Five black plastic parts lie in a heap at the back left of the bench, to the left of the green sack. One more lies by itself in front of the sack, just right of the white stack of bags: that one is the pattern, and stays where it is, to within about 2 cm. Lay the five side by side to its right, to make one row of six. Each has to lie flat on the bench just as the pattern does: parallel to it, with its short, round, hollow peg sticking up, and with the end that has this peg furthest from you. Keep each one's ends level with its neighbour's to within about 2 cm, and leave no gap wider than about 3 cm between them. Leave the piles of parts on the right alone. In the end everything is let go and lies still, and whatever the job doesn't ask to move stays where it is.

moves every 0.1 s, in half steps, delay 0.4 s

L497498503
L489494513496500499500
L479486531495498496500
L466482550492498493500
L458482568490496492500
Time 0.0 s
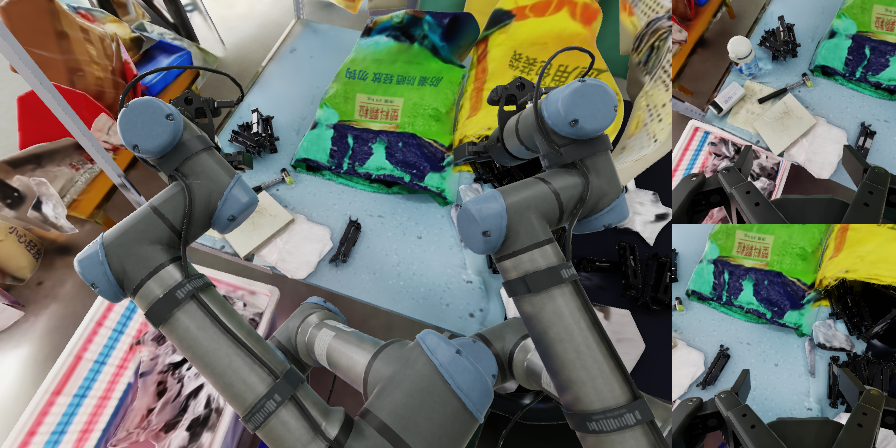C559 R575652378496587549600501507088 L440652370496587549600501507087

L447486586486498491500
L445494606482496492500
L440506625480496491500
L442524645479494493500
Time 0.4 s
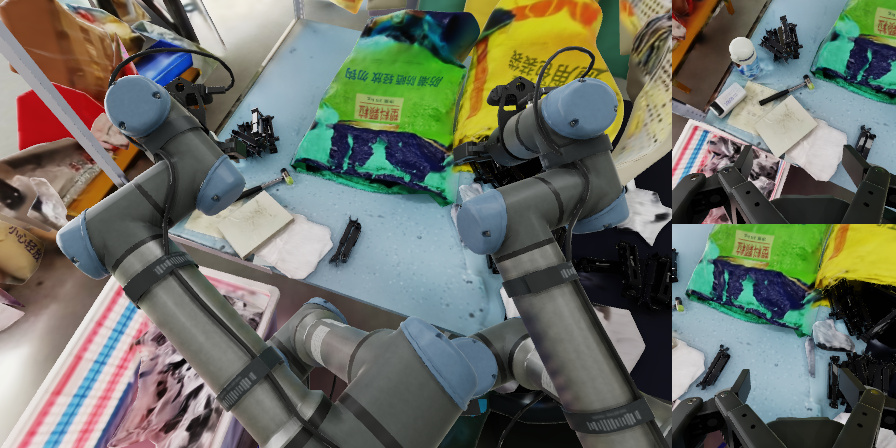C559 R575652378496587549600501507088 L436650376498589546600498508087

L445544659479496493500
L453564672479496495500
L464586678476496496500
L478608681477494499500
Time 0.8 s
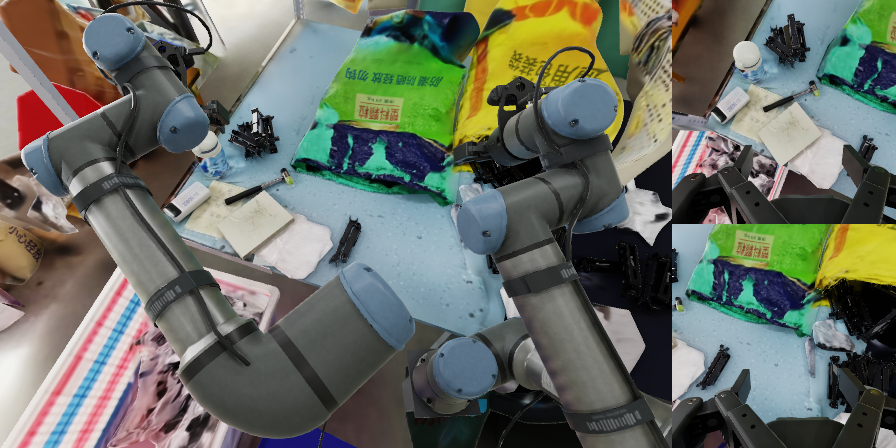C559 R575652378496587549600501507088 L425649396502593536599494511087

L495626676477496499500
L508640668479496499500
L519646653480496502500
L530650635482496504500
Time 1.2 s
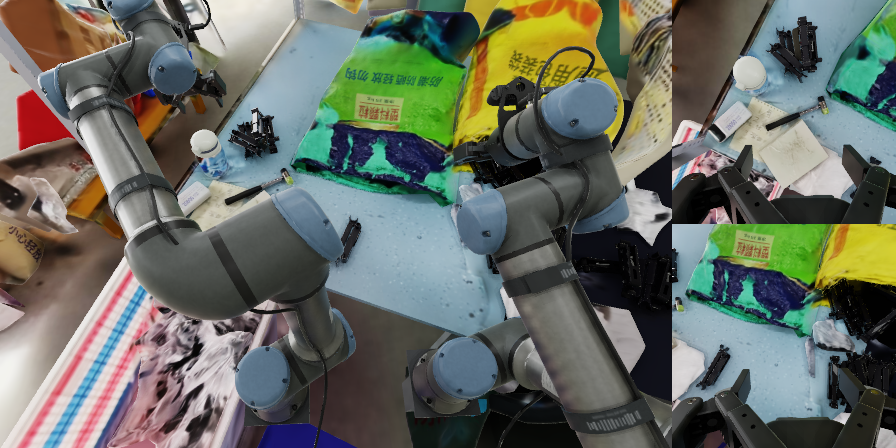C559 R575652378496587549600501507088 L417662427504597523599493515087

L536644616484498505500
L536632597486498504500
L534612573489498502500
L529586552490500503500
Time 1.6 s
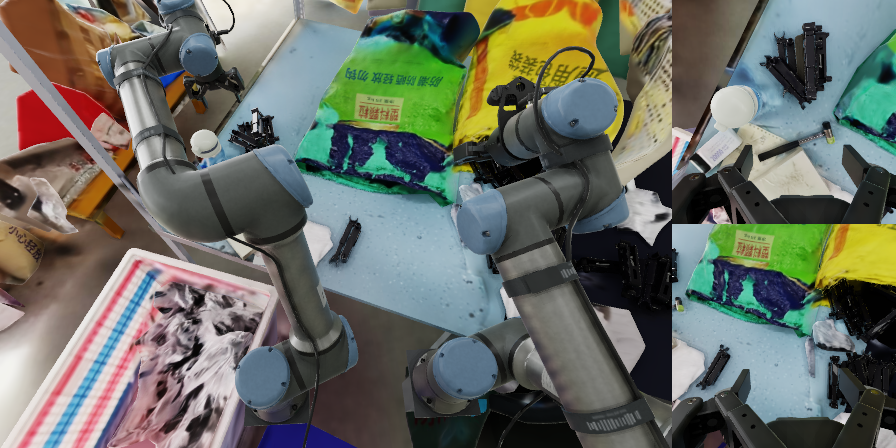C559 R575652378496587549600501507088 L419687457503599510598495519087

L519554530495500502500
L508524513
L501508503
hold
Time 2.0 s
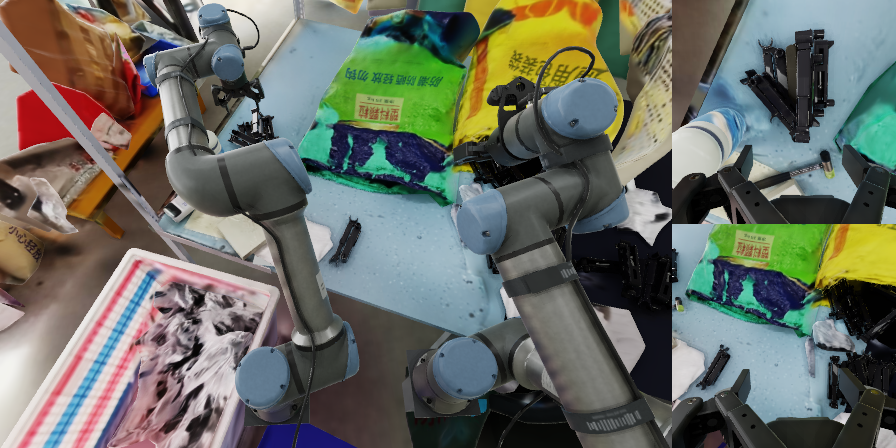C559 R575652378496587549600501507088 L425709473501600501598499520087

hold
hold
hold
L495526532507498492500
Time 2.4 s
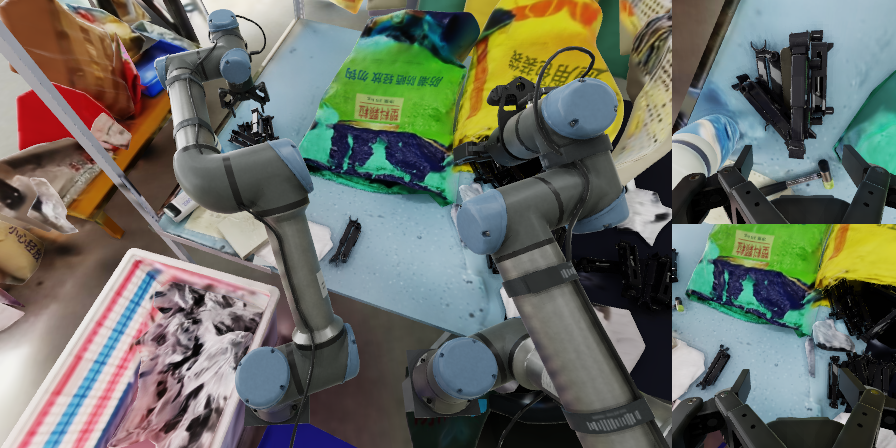C559 R575652378496587549600501507088 L426714476500600500598500520087

L485566588523494476500
L479580609529494470500
L484552571519496481500
L495516521506498496500
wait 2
L500494500
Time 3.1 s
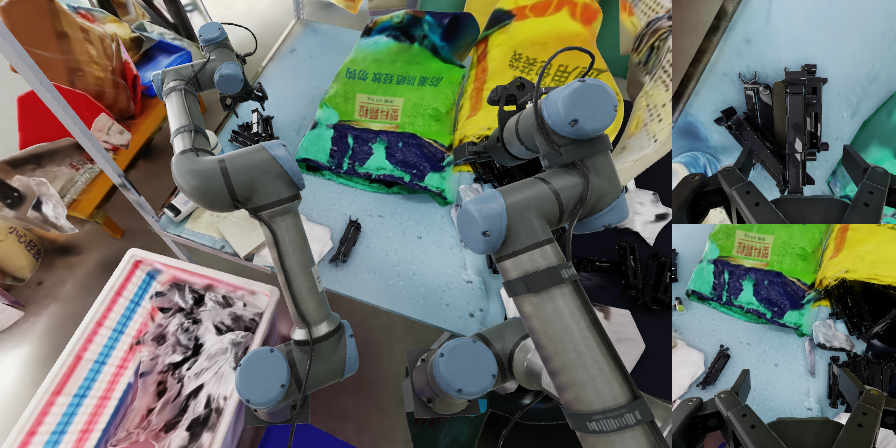C559 R575652378496587549600501507088 L424724489512599512596485522087

L500494500
L500494500
L500496500
L500496500
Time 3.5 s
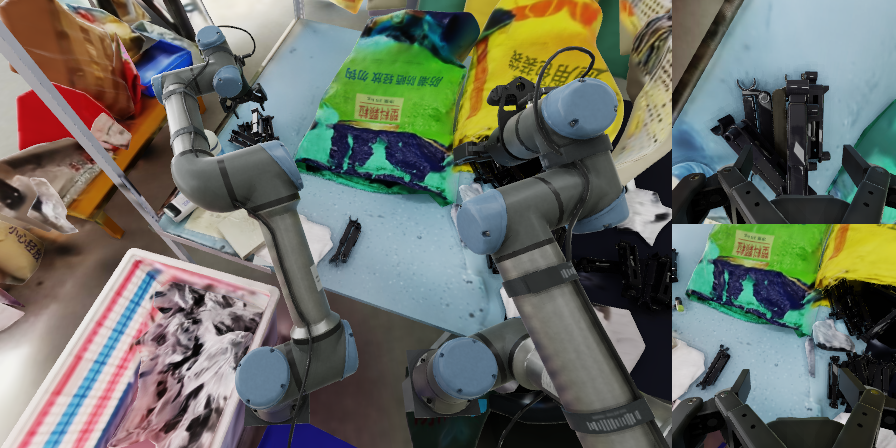C559 R575652378496587549600501507088 L424726491513598513596484523087

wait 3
L503510503495502496460
L505522504492502493460
L508532507489504490460
L507536504488502492475
L504534506493502496490
L503536503
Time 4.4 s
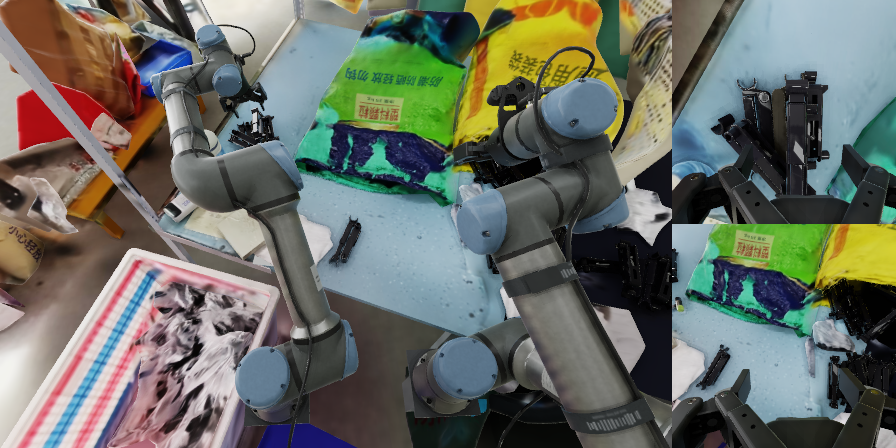C559 R575652378496587549600501507088 L424725491514598512596484523079

L504526501
L504516501
L504516499
L504520499
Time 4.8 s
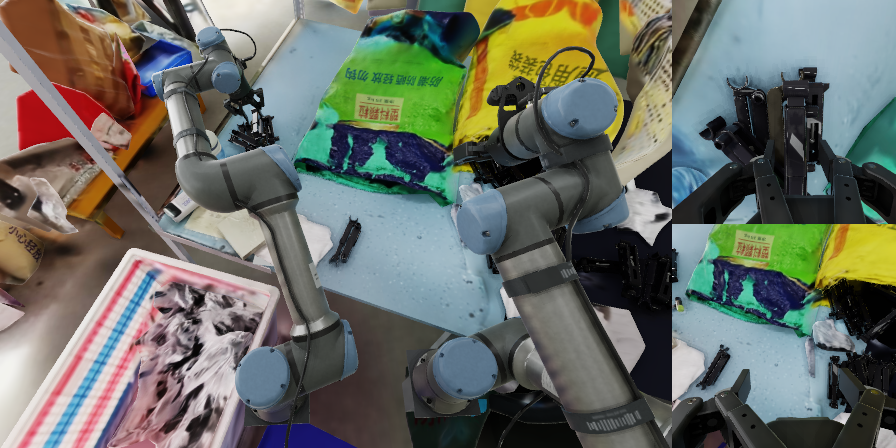C559 R575652378496587549600501507088 L425731492518598506596481522047

L504520501
L504512501498500499460
L502510501498500499460
L502506501498500499460
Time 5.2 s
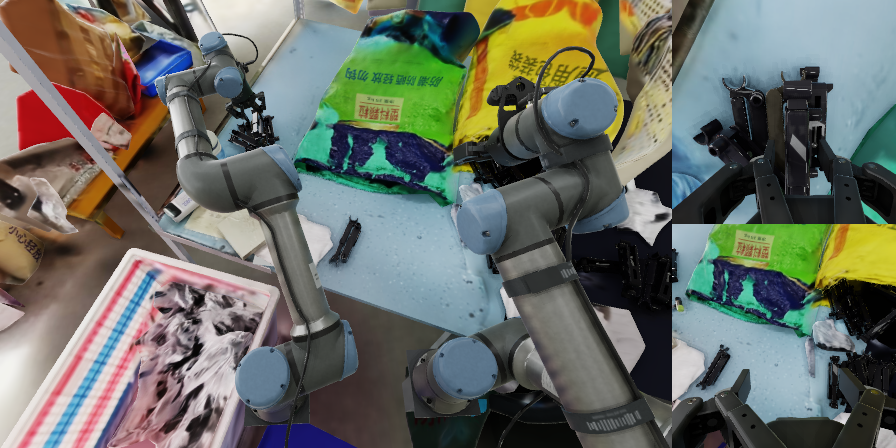C559 R575652378496587549600501507088 L425734492518598506596481522047

L500506500500500500469
L500506500500500500478
L501506498500500500478
L501506498498500499478
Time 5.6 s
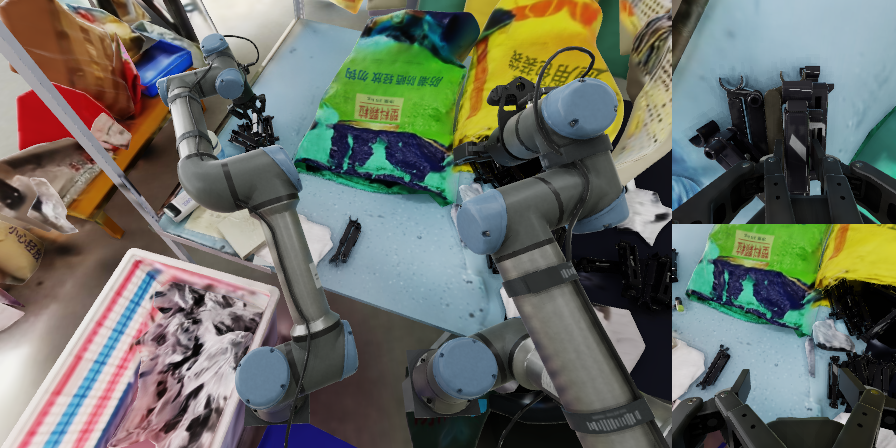C559 R575652378496587549600501507088 L426735492518598506596481522027

L501504498
L500504500
L500506500
L500506500
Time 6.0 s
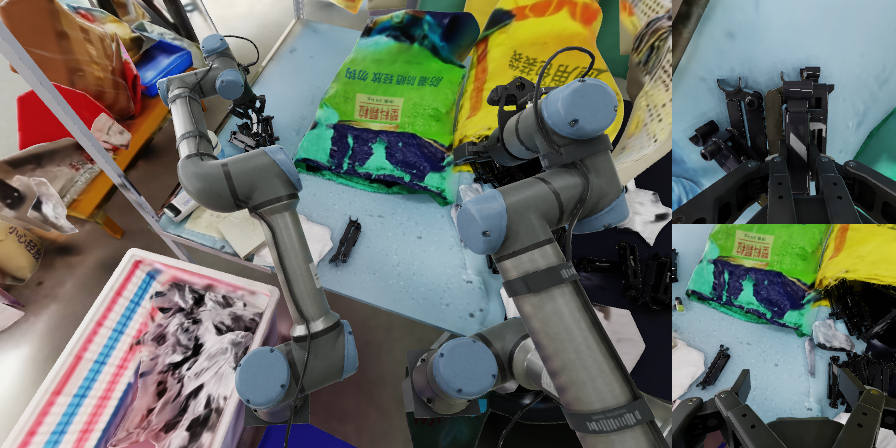C559 R575652378496587549600501507088 L426735492518598506596481522022

L501494498
L501482498
L500470500
L499464502
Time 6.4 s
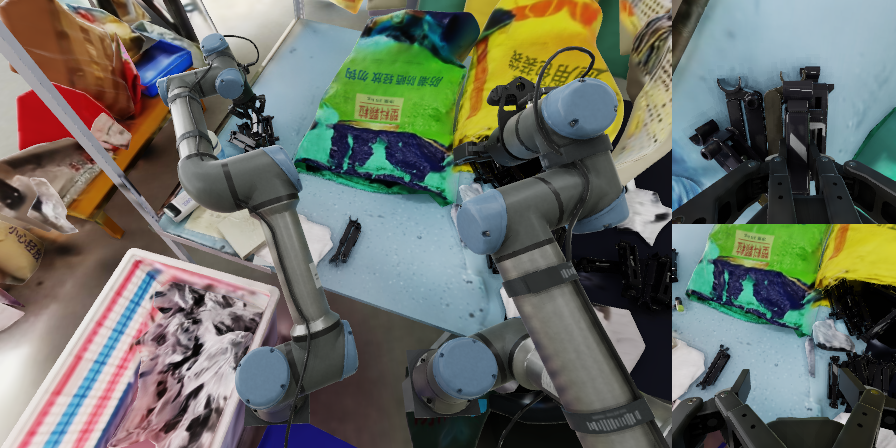C559 R575652378496587549600501507088 L426735492518598506596481522022

L499464502
L500470500
L500482500
L500494500
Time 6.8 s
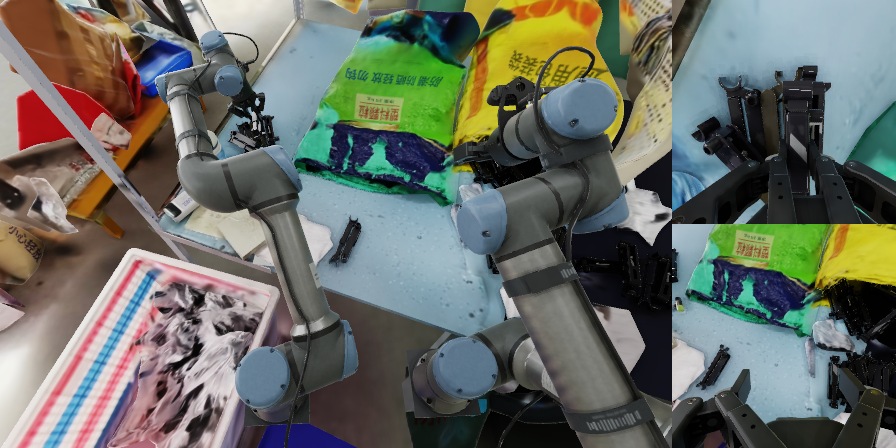C559 R575652378496587549600501507088 L426732492518598505596481522022

hold
hold
hold
hold
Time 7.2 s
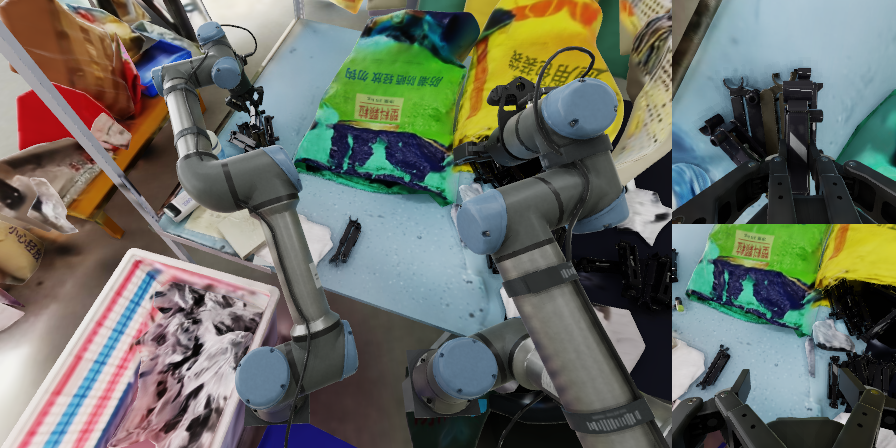C559 R575652378496587549600501507088 L426727492518598506596481522022

L506500496501500498490
L525494483498502493490
L554484466496506486490
L584468446493508478490
L608460425491510471490
L628450404490510467490
L643444386490510463490
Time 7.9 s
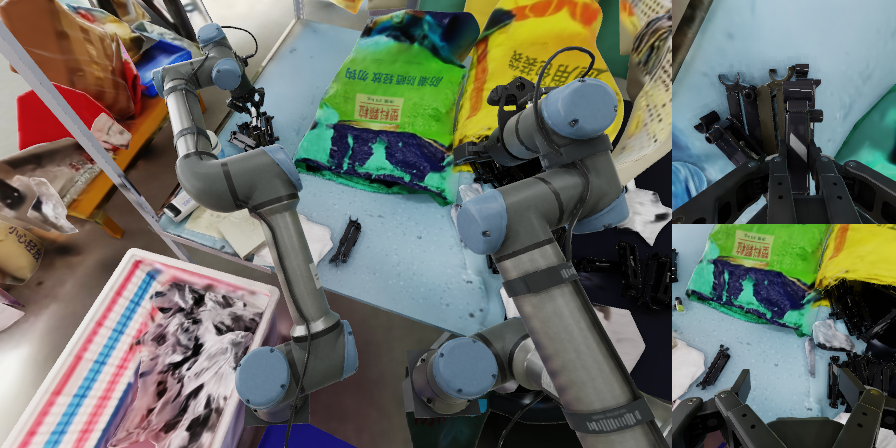C559 R575652378496587549600501507088 L428727490521598505595479522022

L656438372488508460490
L661436359489508458490
L662436348489506458490
L656436342489504458490
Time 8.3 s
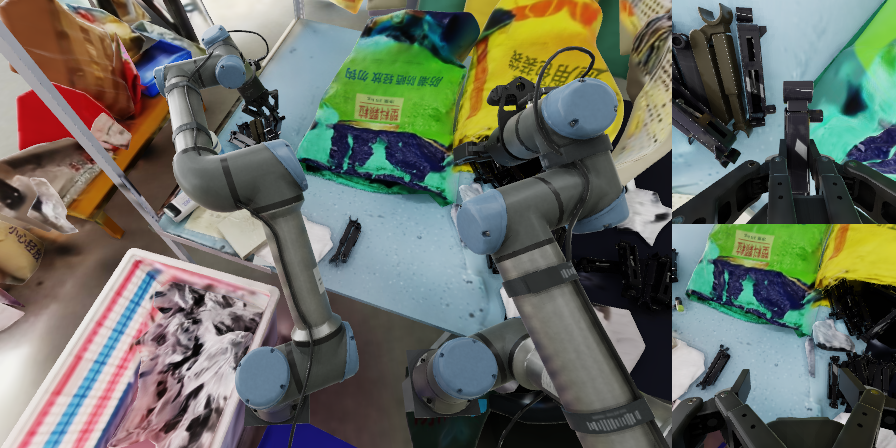C559 R575652378496587549600501507088 L448720476538593497591463518022

L647440343488500460490
L634446349490500463490
L622454360490498467490
L604460377491498471490
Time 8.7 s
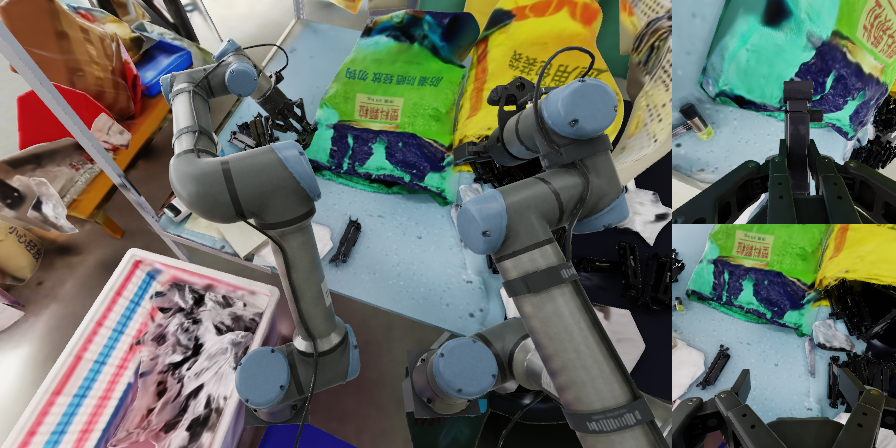C559 R575652378496587549600501507088 L477709450560579489580442518022

L584470396493496477490
L561478422496496482490
L538488452498498489490
L515494480
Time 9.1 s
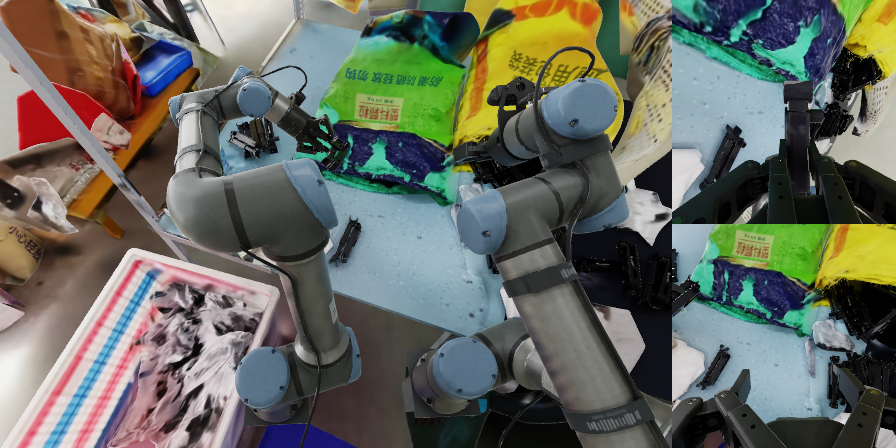C559 R575652378496587549600501507088 L500700424576562484564427523022

L504498495
hold
hold
hold
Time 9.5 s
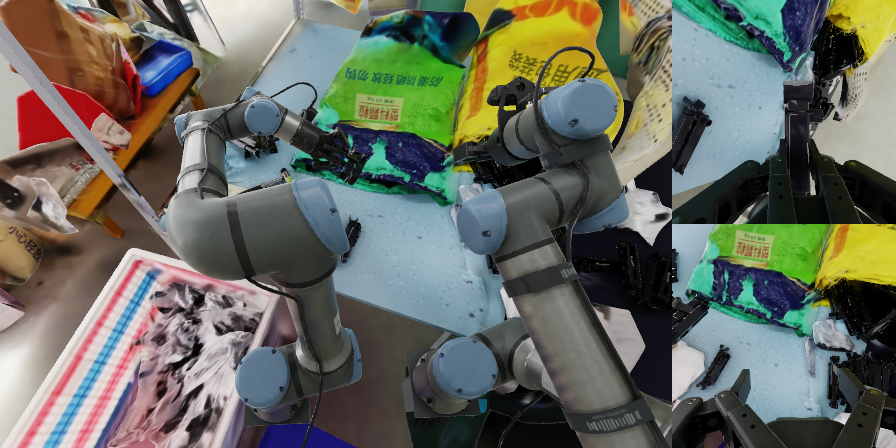C559 R575652378496587549600501507088 L511696411583554484556421526022

R485506506496502505500
R448524522488504517500
R396548545476510532500
R348572562464514545500
R317588564451520551500
R305596558441524554500
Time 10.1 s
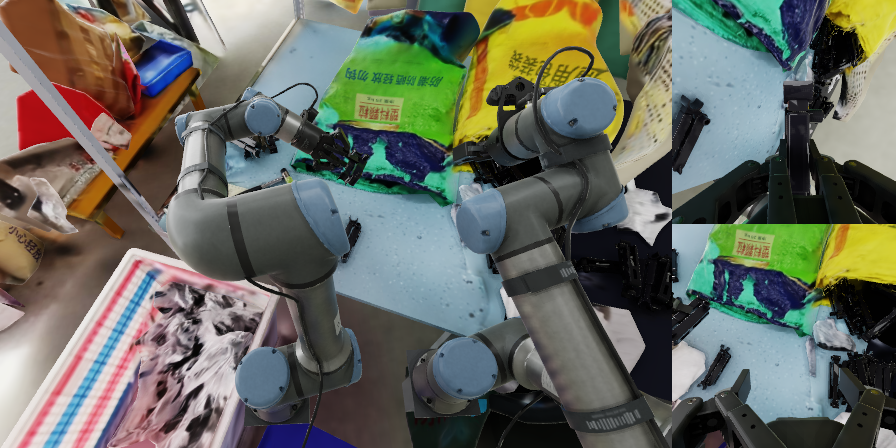C559 R573653378494588548600503506088 L511696410583553484556421526022

R310594547439526549500
R333584536441524541500
R369568525452520530500
R414544515468514521500
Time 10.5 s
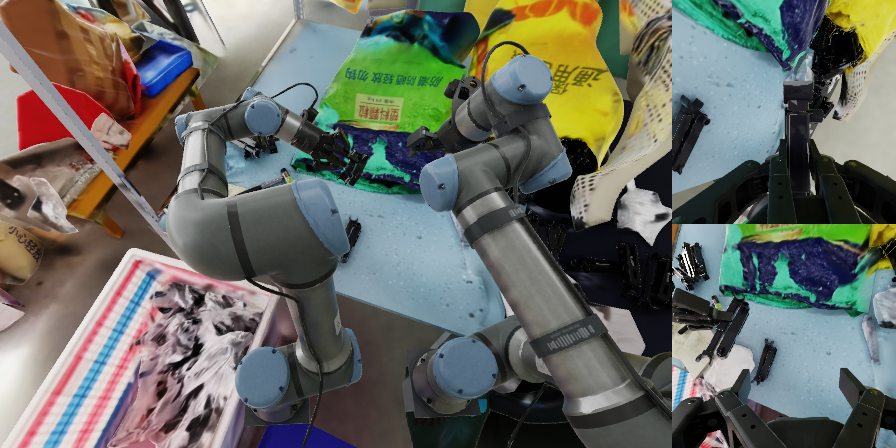C559 R546666388473592527595530493088 L511696410583553484556421526022

R460518505487506508500
R489502502
hold
hold
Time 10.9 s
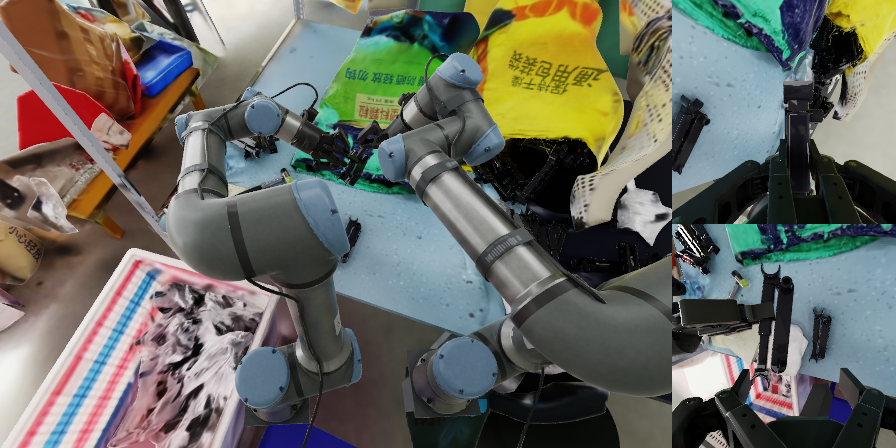C559 R518681394453588501583545466088 L511696410583553484556421526022

hold
hold
R495498502498502499500
R485492506492506497500
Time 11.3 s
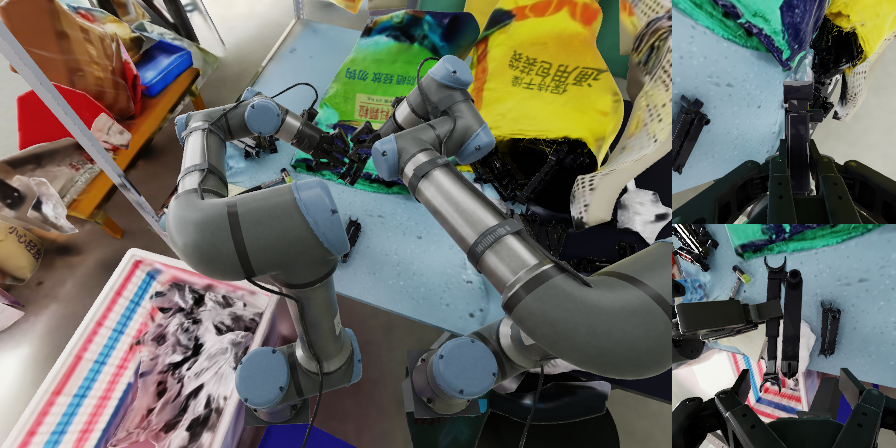C559 R515682395451587499581545464088 L511696410583553484556421526022

R481490506493508496500
R486492504495506496500
R496500501
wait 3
R489522501
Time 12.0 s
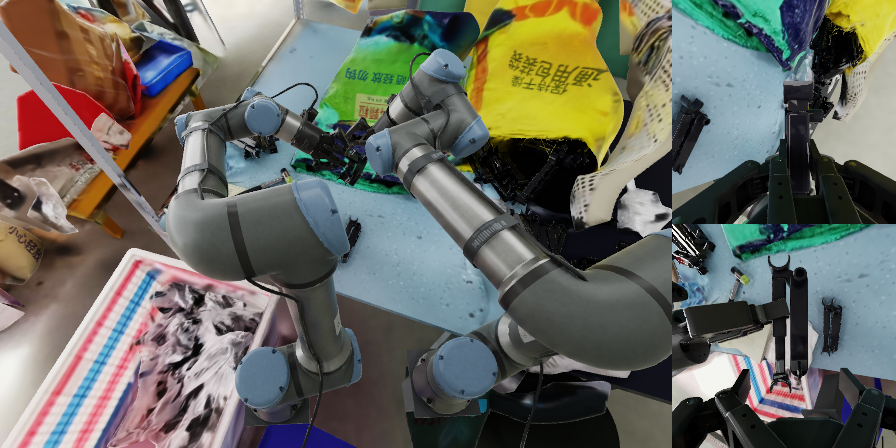C559 R512681396453588498581542459088 L511696410583553484556421526022

R468560500499498496500
R459576496500498494500
R472550495
R492516497
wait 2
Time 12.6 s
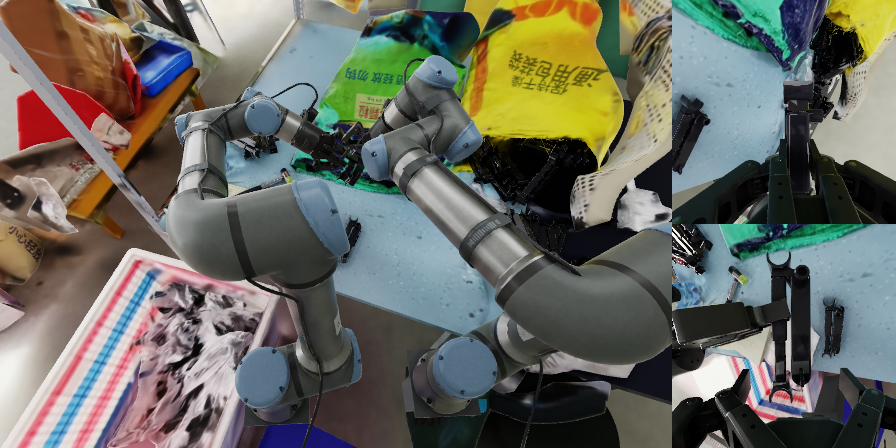C559 R509687396454589497581541459088 L511696410583553484556421526022

hold
R500500500500500500460
R500500500500500500460
R500500500500500500460
R500500500500500500460
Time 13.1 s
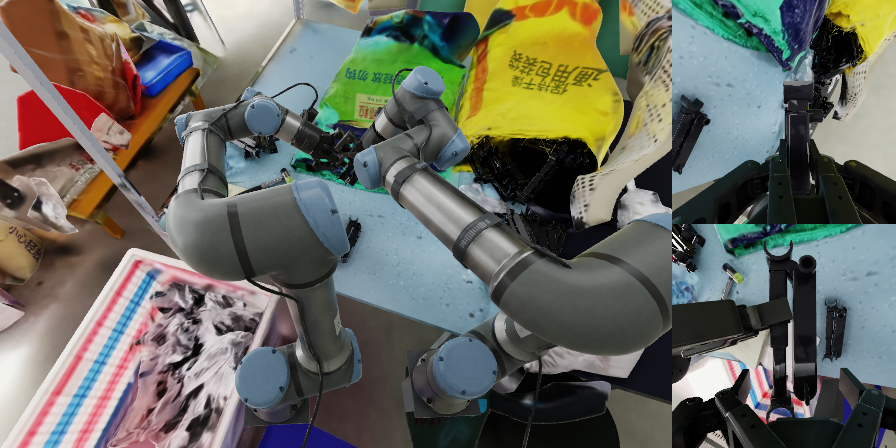C559 R507691396455589497582540460088 L511696410583553484556421526022

R500500500500500500460
R500500500500500500460
R500500500500500500460
R500500500500500500460
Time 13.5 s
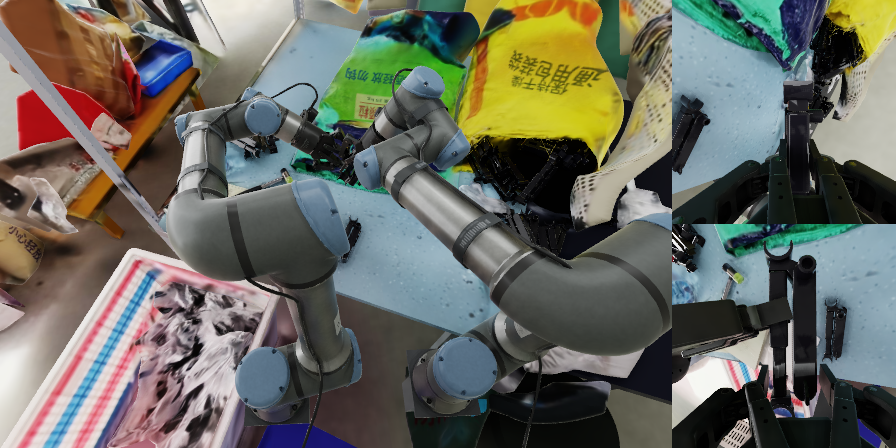C559 R507691396455589497582540460053 L511696410583553484556421526022

R500500500500500500460
hold
hold
hold
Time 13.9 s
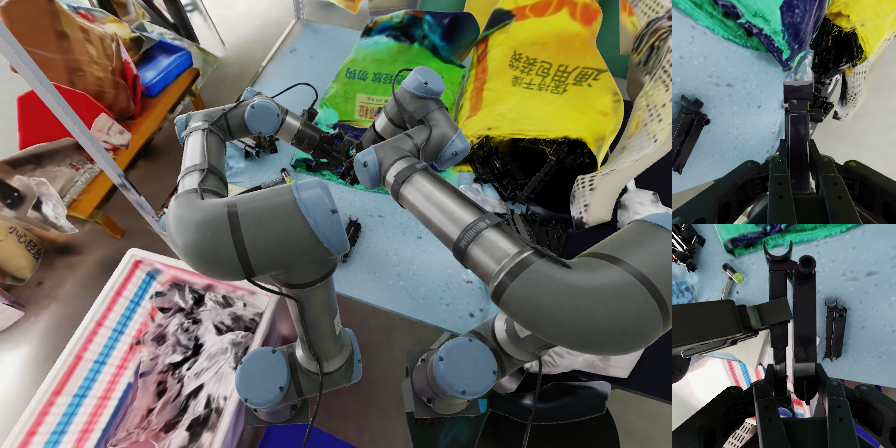C559 R507691396455589497582540460042 L511696410583553484556421526022

hold
L500500500500500500540
L500500500500500500540
L500500500500500500540
L500500500500500500536
L500500500500500500524
L500500500500500500512
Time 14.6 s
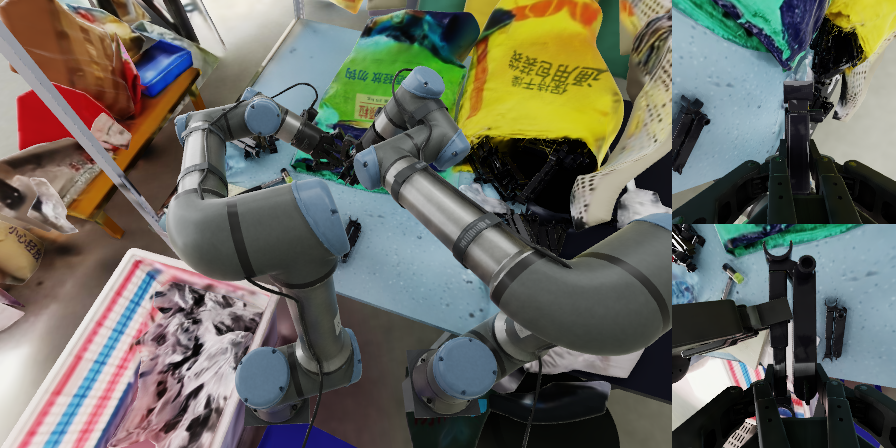C559 R507691396455589497582540460042 L511696410583553484556421526027

hold
hold
hold
L479486505
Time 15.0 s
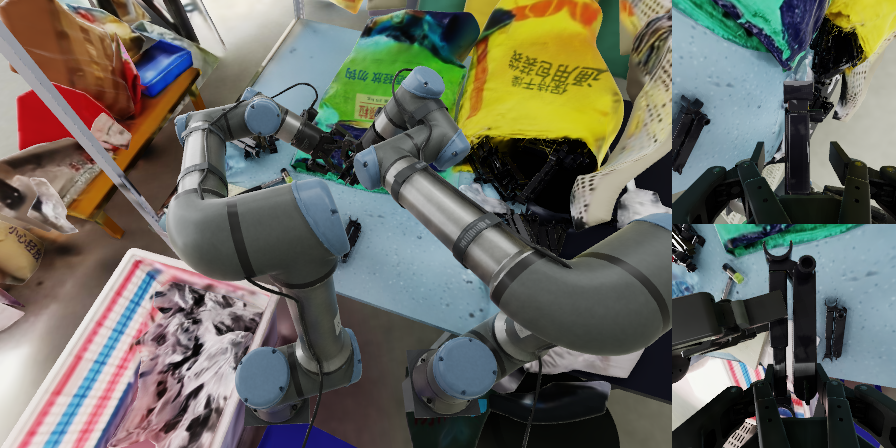C559 R507691396455589497582540460042 L511696410583553484556421526067

L445464513
L430454514
L452472509
L484494503
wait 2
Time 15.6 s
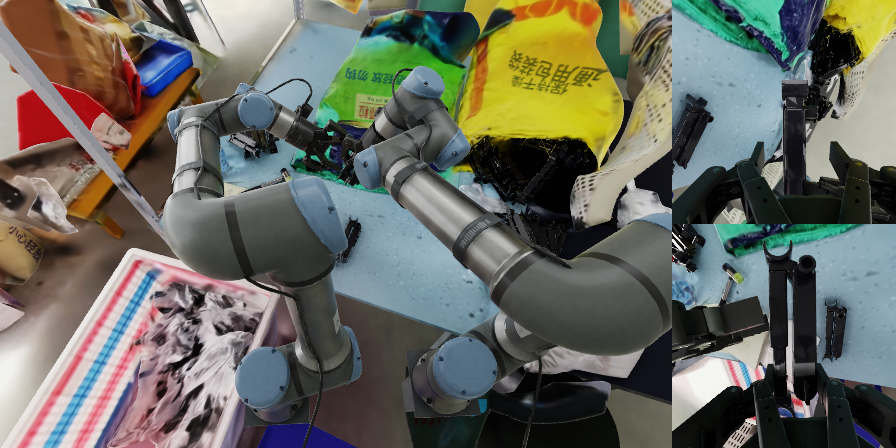C559 R507691396455589497582540460042 L505692411583553484556421526067

hold
L494508504499498502500
L478520520497496508500
L454538541497490516500
L427556566494484523500
L402572583494476530500
